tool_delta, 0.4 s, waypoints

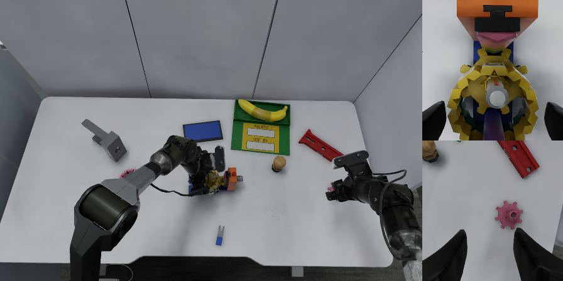R 371 767 269, 5 90 43, 95 -18 26, 40. L -1 891 326, 27 96 -2, 4 -3 -100, 89. Camera 952, 2 89 46, 100 -2 0

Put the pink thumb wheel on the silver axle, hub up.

R470540601500482554505 L479498418511501493501
